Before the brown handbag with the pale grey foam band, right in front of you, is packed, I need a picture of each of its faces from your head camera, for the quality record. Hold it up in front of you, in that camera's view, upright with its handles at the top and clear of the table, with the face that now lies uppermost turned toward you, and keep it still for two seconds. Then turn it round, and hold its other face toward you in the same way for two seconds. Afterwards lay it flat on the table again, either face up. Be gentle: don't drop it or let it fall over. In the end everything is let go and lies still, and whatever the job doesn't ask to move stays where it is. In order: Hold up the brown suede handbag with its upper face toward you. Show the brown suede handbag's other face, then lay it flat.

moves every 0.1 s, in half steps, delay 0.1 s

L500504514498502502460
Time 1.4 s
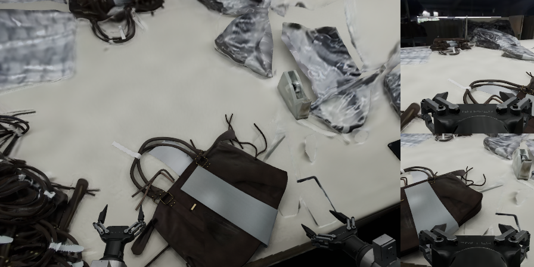C556 R588715318465559573591503541102e604673174 L444711328499525597600501501097e443688165

L498506526494502501460
L498510548489504502460
L497514562486506502473e448540580
L494516584481508503485e432546612
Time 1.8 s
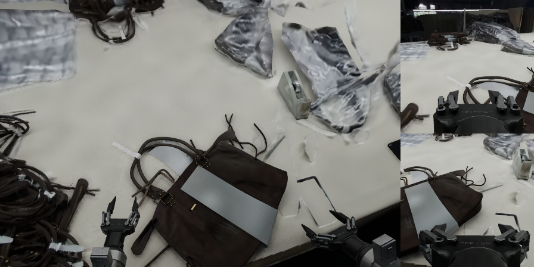C556 R588715318465559573591503541102e604673174 L444714339502534594600502497050e436694179

L491524598477510506493
L492526608475512506500
L493532612471512505500
L487538611468512509500e277374701
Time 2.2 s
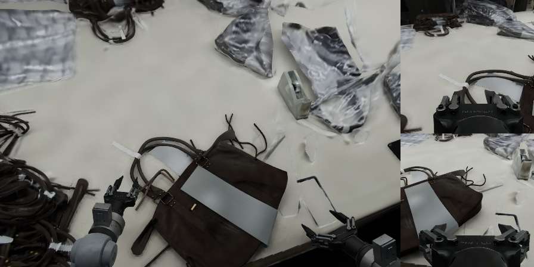C556 R588715318465559573591503541102e604673174 L445718358509548587599501489046e419692206

L480550606461514514500e316342710
L469552598461512516500e387342700
L470548590463512514500
L475548577465512512500
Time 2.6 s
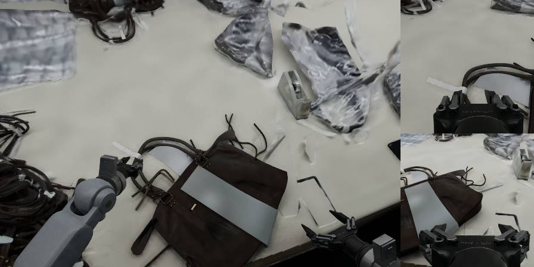C556 R588715318465559573591503541102e604673174 L445728378515573567597503476046e393662248

L474546569465512512500
L478542555468510511500e527366637
L474532548472508511500
L474532534476506510500
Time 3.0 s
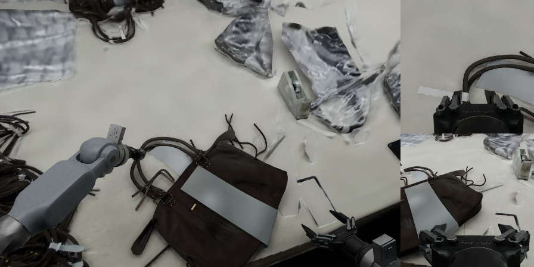C556 R588715318465559573591503541102e604673174 L445736387517585549594501467046e396641272

L479526527480506509500
L481522519485504508500
L483516515487504506500
L486512510489502504500e546464540
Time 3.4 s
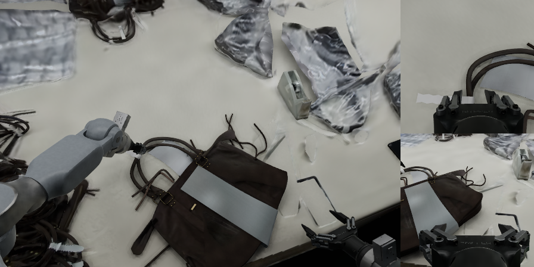C556 R588715318465559573591503541102e604673174 L444741390515592536593499462046e407629287

L488508510493500503500e537472531
L490502509
L491500503
L498498502
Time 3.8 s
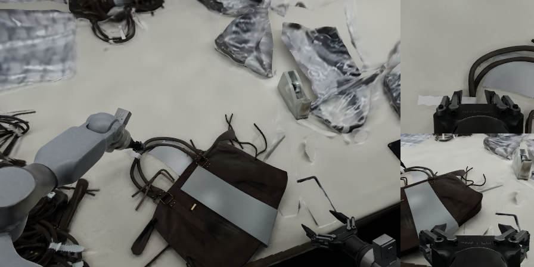C556 R588715318465559573591503541102e604673174 L443742391514593534592500462046e411625291

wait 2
L500504502
L500510500
L500512498
L501516496e522482516
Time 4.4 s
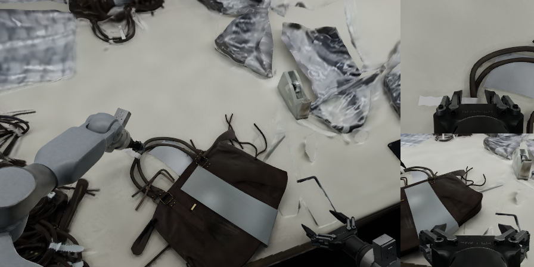C556 R588715318465559573591503541102e604673174 L443744391515593534593499462046e412625292

L500516498e525476519
L496508499
L498510502
L501512504
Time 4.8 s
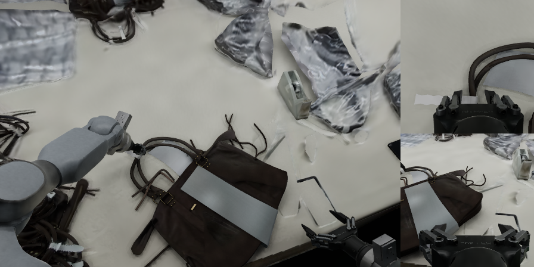C556 R588715318465559573591503541102e604673174 L443745391514593534593500462046e415623294

L502512502e524490516
L502512502e528488517
L497510508499500504500
L497510506
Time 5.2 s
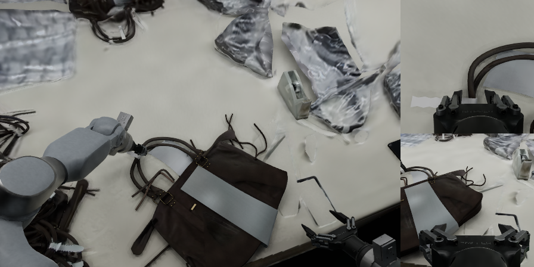C556 R588715318465559573591503541102e604673174 L444748392514593534593500462046e419622296

L500512502
L502514502e520500512
L504512503e524494512
L499508504
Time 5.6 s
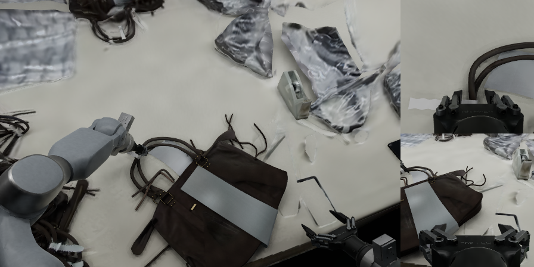C556 R588715318465559573591503541102e604673174 L444750392514593534593499462046e421623297

L495506505
L499510504
L504512501
L504512503e521500510
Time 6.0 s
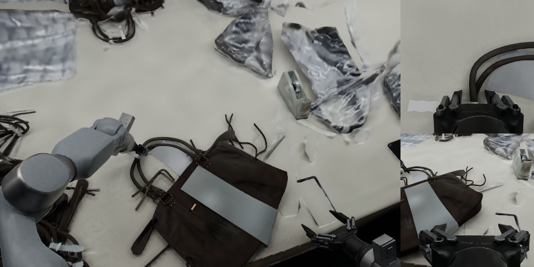C556 R588715318465559573591503541102e604673174 L444752393514593534593500463046e424623299

L501510504e523498510
L499508504
L499508506
L501510504
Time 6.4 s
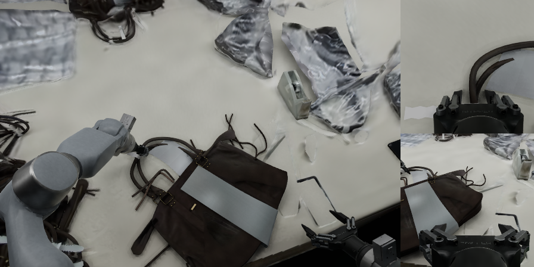C556 R588715318465559573591503541102e604673174 L444753394514593534593500463046e426624300

L500500500
L500500500
hold
hold
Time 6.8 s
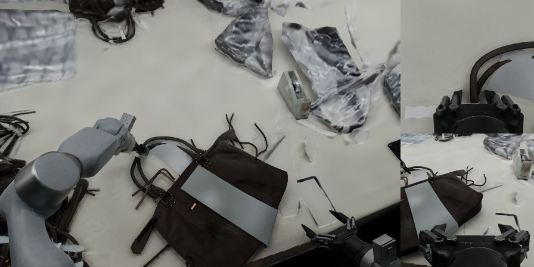C556 R588715318465559573591503541102e604673174 L444753395514593534593500463046e426624300

L500502498500500500460
L500500498500500500460
L498500500500500500465
L492500501500500502476
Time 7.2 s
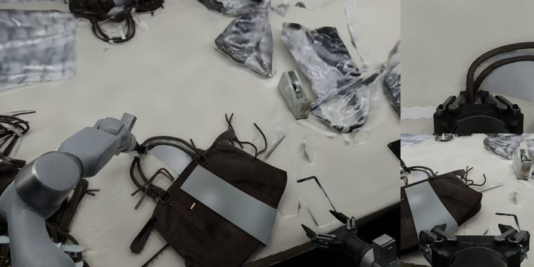C556 R588715318465559573591503541102e604673174 L445753395515593534593499462025e426624300

L494500501500500502476
L494500501502500502476
L494500499
L496500499
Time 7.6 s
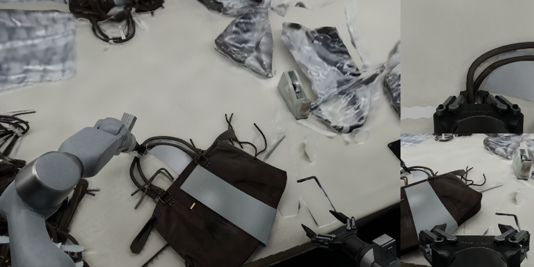C556 R588715318465559573591503541102e604673174 L445753395514593534593500462025e426624300

hold
hold
R499492504502498498467 L498490502
R499482506505496495467 L497480504502500502490
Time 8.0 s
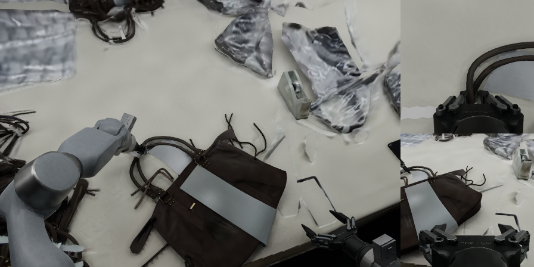C556 R588714318465559573591502541086e606672174 L444752395513593534593500463025e426622300

R500468512510492491475e536476502 L501464506505500505490
R497460516512490490492e546470504 L507454509507502507490
R497452520513488484500 L512438514509504508490
R494442523515486482500 L514428515509504508490
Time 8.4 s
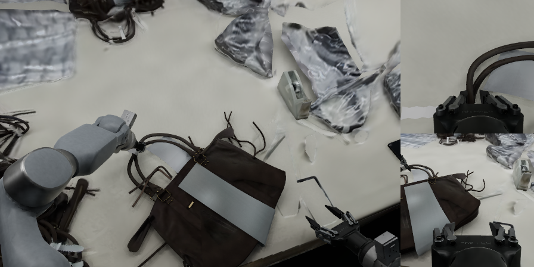C556 R588707321465556575588493547070e611669175 L444744396509592537592507462025e425616299

R493428529520484479500 L515414517512504510490
R492422533522482477500 L519406517512504512490
R490418537524480476500e554480527 L523400518514506513490e510424488
R490418537526480476500e555478532 L527396519514508513490e515424486
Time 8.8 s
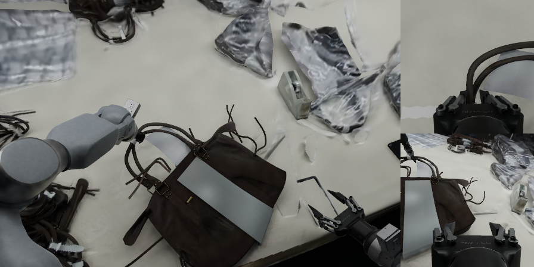C556 R586690329464549579578469555070e620667181 L445724400499589546589521460025e425601296

R488424534524480476500 L532398518514508513490
R488426534522480475500 L532400516514508513490
R484424536524480476500 L534400516514508513490
R483424538526480476500 L536396516516510513490
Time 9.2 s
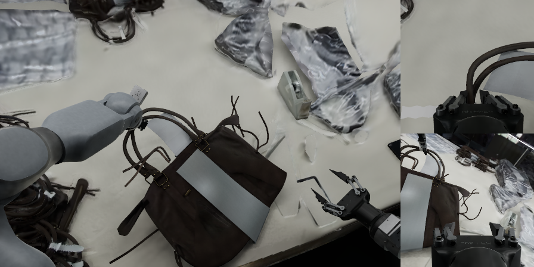C556 R583675336460542581562447558070e630665189 L448704403492583555584535459025e427588292

R481428537524480476500 L540396517516510513490
R483430538524480476500 L540400515516510513490
R483432538524480476500 L542400513516512513490
R483434538524482476500 L543400511516512513490
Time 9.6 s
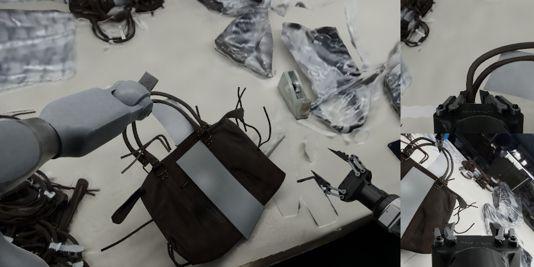C556 R580662343455535582543428555070e639662200 L453684406488575565577549458025e431578288

R479436537524482476500 L545402510518512513490
R478438537524480476500 L545404508518514513490
R478440537524480476500 L546406504518514513490
R479440537524482476500 L544406501518514513490
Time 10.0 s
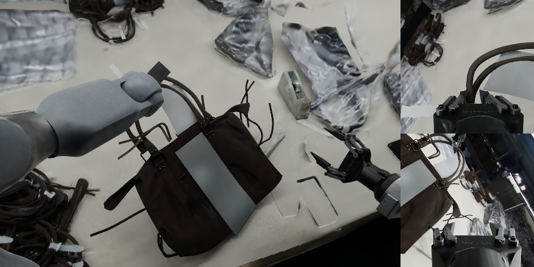C556 R575651350450530581525415547070e646658211 L458667408486566573569560459025e433570283

R478442537524480476500 L549410496520514512490
R475446538524480476500 L548412494520514512490
R475448538524482476500 L549416488520516512490
R471452538524480478500 L547416484520518512490
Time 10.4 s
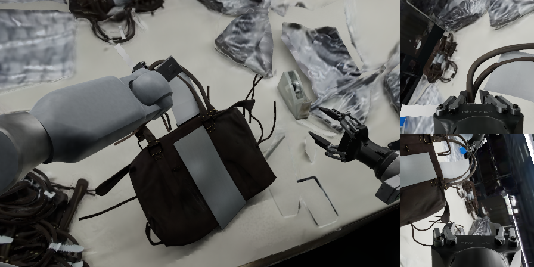C556 R570640357444525579503406533070e652650223 L466649407487554583558572463025e435562277

R469454537522480477500 L544420477520518512490
R471458538522482475500 L541426475522516512490
R467458537524482476500 L538430466523518510490
R467460537522482477500 L535434461523520510490e471482458
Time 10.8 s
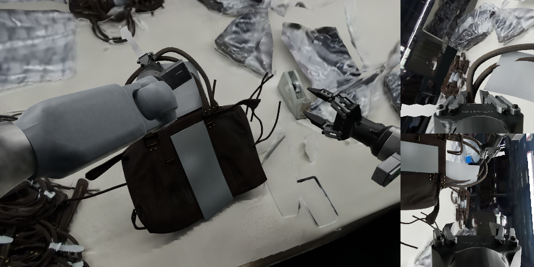C556 R563629365436522574481403512070e657638237 L473632402495536593545584470025e433556268

R465464537522480475500 L526438454523520510490e463488457
R465464539522480475500 L529444448523520508490
R465468539522482477500 L524454445523520506490
R465468539522482475500 L515462448521518506490
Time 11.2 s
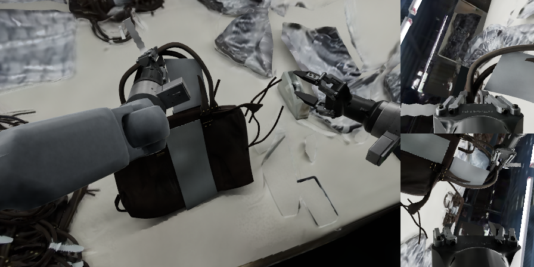C556 R555622373430521568464407492070e657625249 L477621393506519598536591480024e426554260

R466474535520484477500 L508468453515514505490
R468476535520484479500 L505464460513514504490e462502463
R468484531517484481500 L503458470512512500490e461504465
R473486530515486482500 L502454478510508500490
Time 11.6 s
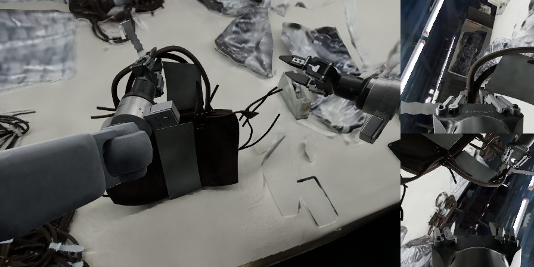C556 R548616379425522563453416474070e655613258 L476614386513511599532594485023e420553253

R475490526513488484500 L507450485508506499490
R476490524513490486500 L508448489504506499490
R478490521510492488500 L509450493502504498490
R479490517510492490500 L506448499e488500478
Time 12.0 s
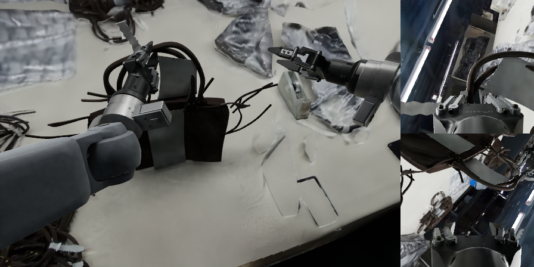C556 R543614383423524559447424463070e652606265 L476607385515510598531594486022e417553247

R484492513508492491500 L508450501e487502482
R488496512505494493500 L510446500505504497490
R492498509505496495500 L510450500504504499490
R493500505 L508460499
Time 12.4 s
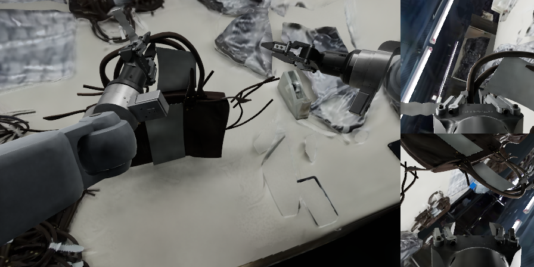C556 R541613385422525558445428458070e650603268 L475601385516510598531594485022e416553245

L510472500
L511478498
L511482498
L511482498
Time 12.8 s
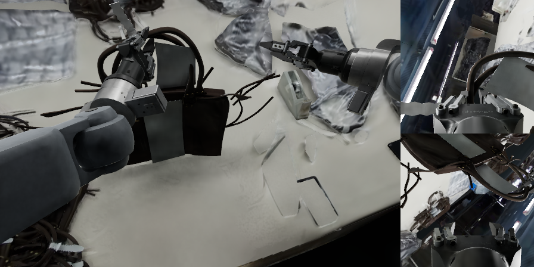C556 R540613386422525557445428458070e650603268 L475600385516510598531594486022e416552243

L511484498
L511484498
L508488499
L504492499
L504494501
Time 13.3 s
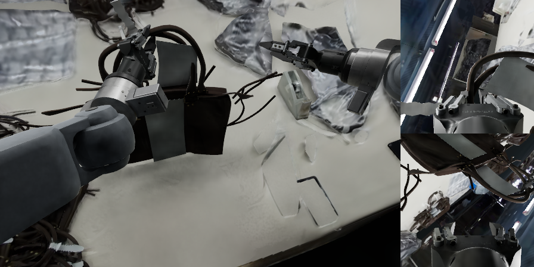C556 R540613386422525557445428457070e650603269 L476599385517509598531594486022e416552243

hold
hold
hold
hold
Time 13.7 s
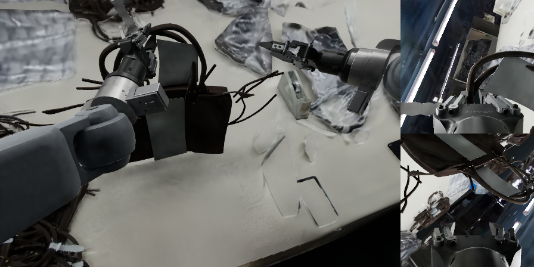C556 R540613386422525557445428457070e650603269 L477598385517508598531594487022e416552243

hold
hold
hold
hold
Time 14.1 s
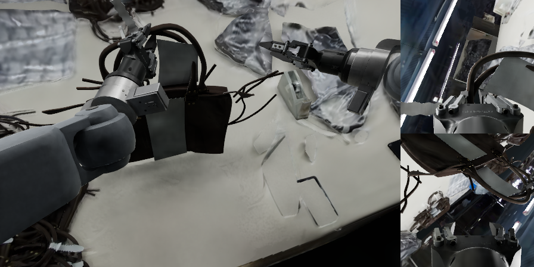C556 R540613386422525557445428457070e650603269 L477598385517508598531594487022e416552243

hold
hold
hold
hold
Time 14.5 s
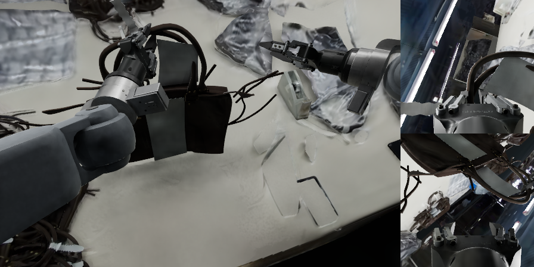C556 R540613386422525557445428457070e650603269 L477598385517508598531594486022e416552243

hold
hold
hold
hold
